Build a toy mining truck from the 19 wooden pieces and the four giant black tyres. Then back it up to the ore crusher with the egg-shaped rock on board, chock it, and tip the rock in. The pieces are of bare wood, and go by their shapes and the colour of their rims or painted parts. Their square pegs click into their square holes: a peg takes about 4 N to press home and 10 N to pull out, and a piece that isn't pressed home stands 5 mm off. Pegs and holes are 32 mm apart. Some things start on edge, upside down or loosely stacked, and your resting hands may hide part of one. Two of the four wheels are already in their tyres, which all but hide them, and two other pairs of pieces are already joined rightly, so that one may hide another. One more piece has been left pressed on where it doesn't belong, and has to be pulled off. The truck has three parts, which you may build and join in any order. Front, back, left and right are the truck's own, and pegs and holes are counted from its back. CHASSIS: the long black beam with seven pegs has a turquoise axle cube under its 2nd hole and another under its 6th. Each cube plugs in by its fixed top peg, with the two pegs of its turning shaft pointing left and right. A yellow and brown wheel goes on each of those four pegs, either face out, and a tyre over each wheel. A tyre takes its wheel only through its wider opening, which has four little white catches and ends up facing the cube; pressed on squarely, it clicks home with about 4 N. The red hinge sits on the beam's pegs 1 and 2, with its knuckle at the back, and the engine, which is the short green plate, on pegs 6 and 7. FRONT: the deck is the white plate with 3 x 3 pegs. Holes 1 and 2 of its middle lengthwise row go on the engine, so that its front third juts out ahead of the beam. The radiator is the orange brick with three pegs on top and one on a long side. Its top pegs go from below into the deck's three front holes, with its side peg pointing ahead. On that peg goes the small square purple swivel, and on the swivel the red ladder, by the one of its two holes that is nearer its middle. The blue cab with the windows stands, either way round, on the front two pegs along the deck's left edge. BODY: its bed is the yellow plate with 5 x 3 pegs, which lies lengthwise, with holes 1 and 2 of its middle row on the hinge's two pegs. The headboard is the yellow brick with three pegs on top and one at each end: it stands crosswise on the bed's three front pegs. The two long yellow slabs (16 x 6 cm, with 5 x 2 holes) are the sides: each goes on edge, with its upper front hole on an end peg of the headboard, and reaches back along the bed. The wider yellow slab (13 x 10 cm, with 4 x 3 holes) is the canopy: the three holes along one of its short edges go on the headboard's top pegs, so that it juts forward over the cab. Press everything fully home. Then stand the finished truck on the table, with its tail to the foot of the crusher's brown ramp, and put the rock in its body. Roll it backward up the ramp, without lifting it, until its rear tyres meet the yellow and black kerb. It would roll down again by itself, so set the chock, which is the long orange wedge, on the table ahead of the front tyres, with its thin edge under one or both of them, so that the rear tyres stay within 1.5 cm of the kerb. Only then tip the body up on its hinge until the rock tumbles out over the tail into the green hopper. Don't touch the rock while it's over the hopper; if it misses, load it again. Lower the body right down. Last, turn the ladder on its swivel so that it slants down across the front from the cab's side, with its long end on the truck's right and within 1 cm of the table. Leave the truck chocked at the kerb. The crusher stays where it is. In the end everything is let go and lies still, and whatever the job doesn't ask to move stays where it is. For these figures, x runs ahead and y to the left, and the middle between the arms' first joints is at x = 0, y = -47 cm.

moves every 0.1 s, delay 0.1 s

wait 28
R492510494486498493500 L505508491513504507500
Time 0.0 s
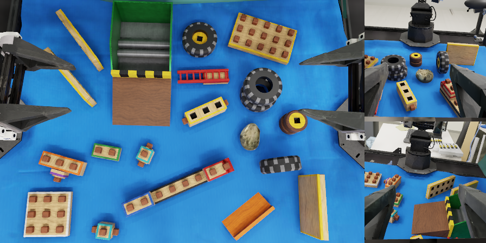C578 R545597283400498502502484599060 L460601283600501497497495400060

R485519487471497486500 L510518483527509515500
R478523483463498481500 L513520477534513518500
R477520481462499480500 L514519476536515518500
R477520480462502480500 L513519476536518517500
R476520481463504479500 L513519477535519517500
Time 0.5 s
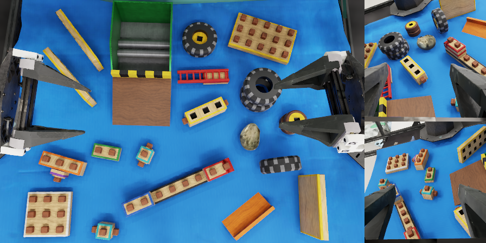C578 R536609277404528496508541591060 L464614274592537486470544415060

R476520480464507479500 L513517477532521517495
R476519480465510479500 L513515477529522516495
R476519480467513478495 L513515476527524516500
R477520480470514478495 L513516476528525516500
R477519480474515479495 L513516476527526515500
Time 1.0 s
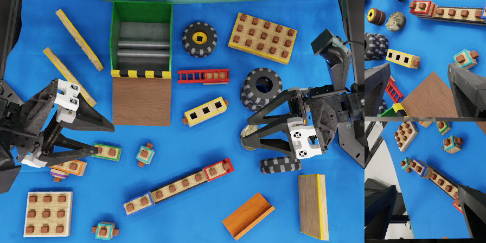C578 R527622269418556489545575549056 L469624265570568481430561463056

R476519481473518479500 L513515477527528515500
R475518480474520479500 L513515477525530514500
R475517480475522479500 L513515478524531514500
R476517479476524479500 L512515477521531514495
R476517479478526480500 L513515476520532515495
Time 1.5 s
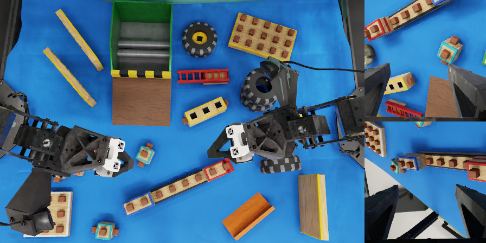C578 R517633263436576488577564499054 L474634257544588484414546520054

R476517479480528481500 L512515477519534515500
R476518479481529481500 L512515477517535515500
R474517479483530482495 L512515477515536515500
R476517480484532482495 L513514477514536515500
R476517479485534483495 L512514477512536515500
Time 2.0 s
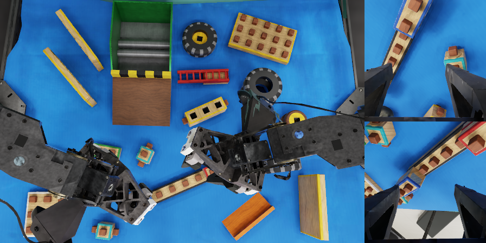C578 R507645255458590489577528442050 L479644247512599495434512574051

R475516478487534483500 L510515478510537516500
R476516479489535484500 L508519484505524510500
R477515479490536485500 L505523491502510503500
R484519485494522492500 L503512495
R491523489498507498500 L501501498
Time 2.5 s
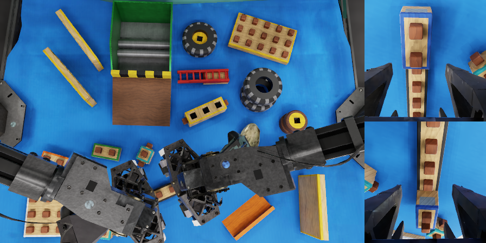C578 R498659248478597491539500408047 L483656241497600502460497592051

R494511494 L498495500
R495497494 L498493499
R498491496 L497494499
R498489496 L498493499
R498488495 L497493499
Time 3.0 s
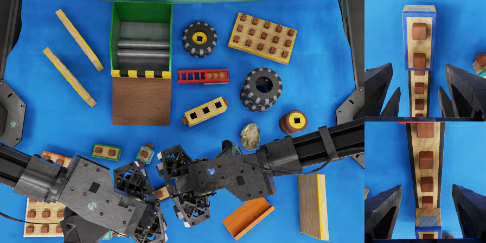C578 R497664247478597491538500407047 L483656241497600502460497592051

R498488496 L498492499
R498488496 L498493500
R499488496 L498493499
R498487496 L498492500
R499487496 L497492500
R499488496 L498492499
R498487496 L498492499
R498487496 L498492499
R498488497 L498492500
R499489496 L497492499
R498488496 L498492500
R498488497 L498492500
R497487497 L497493499
R498489497 L498493499
R498489498 L497492499
R498489498 L498492499
R498489497 L497492499
R497488498 L498492500
R497487498 L498492499
R497488498 L498492500
R498489497 L498493500
R497491499 L498492499
R498494498 L498492500
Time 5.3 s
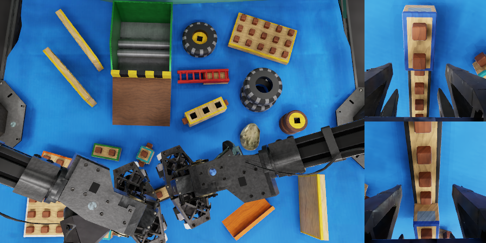C578 R497662247477597490538500408047 L483656241498600502460497592051

R499498500 L498493499
L498493501
L498493500
L498492499
L498492500
L497493500
L498493500
L498492500
L498492500
L498492500
L498492499
L498492500
R501509501 L497499499
R500515501 L496505499498501498500
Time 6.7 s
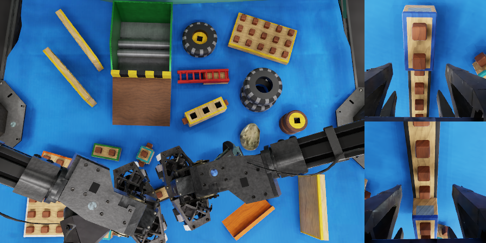C578 R496661246476597490538500408047 L483657241498600502461497592051

R500518501499500500500 L495506499498502498500
R502522503 L496505499
R503521503 L496504499
R504520505 L497502499
R504520504 L498501499
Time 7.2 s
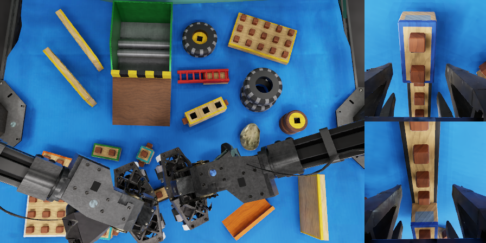C578 R496665246474596489538499407047 L483662241499600501462499592051

R503518504 L497501499
R503518505 L497500499
R503515504 L497498498
R503512505 L497495499
R503510504 L497494499
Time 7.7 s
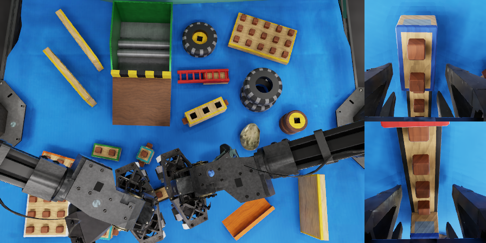C578 R496668246474596489538499407047 L483664241499600501462499592051

R503509504 L498493499
R502509504501500498471 L497493499499500500466
R502508504501500498471 L498493499499500500466
R503509503501500498483 L497494500499500500479
R503509503501500498488 L498494501500500500487
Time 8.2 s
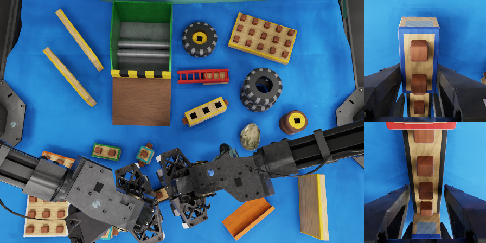C578 R496668246474596489538500407031 L483664241499600500462499592031

R503509503501500498488 L498493500500500500487
R503508503500500498488 L498493500499500500487
R502508503 L497493500
R503510503 L498493501
R503508502 L499492500
R503508503 L497494499
R503507503 L498493500
R503509503 L498494500
R502507503 L499493500
R503508503 L498493500
R503509504 L498493500
R503508504 L498493500
R503508503 L498494500
R504508504 L498494500
R503508504 L498493500
R503508504 L498494500
R503509504 L499493500
R504508503 L498494501
R503508502 L498493500
R503508503 L498493500
R503509504 L498493500
R503508503 L497494500
R503508503 L498493500
R503510504 L498494501
R504508503 L498494500
R504508502 L499495501
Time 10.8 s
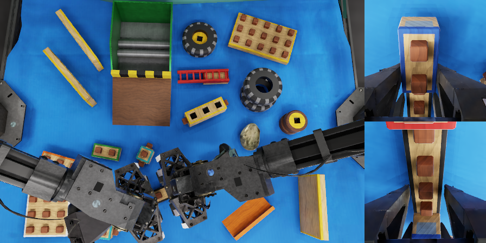C578 R495668246473596489538499407031 L482664241498600500462499592031

R504508503 L499494500
R504509502501500497490 L499494500
R504509503 L500493500
R504509503501500497490 L500494500
R504508504 L500493500
R504508502 L499494499
R504508502 L499493499
R504509502 L499495500
R504508503 L500495500
R505509502501500497490 L501496500
R505510503501499497490 L501497499
R506510503501499497490 L501496500
R505510502501500497490 L501496500
R506510502501500496490 L502496500
R506510502501499497490 L501496500
R507511503501500496490 L502496500
R507509503501500497490 L502490500
R508507503501500497490 L503484499
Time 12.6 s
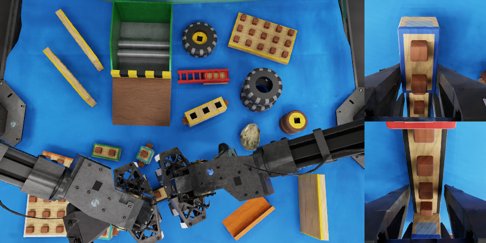C578 R494667246473595489537500407031 L482663241498600500462499592031

R509512502501499497490 L504483499
R511519502501499496490 L505484498
R513527502501499495490 L506485498
R515532502501499494490 L508484498499500497490
R516536502502499493490 L510465497499500496490
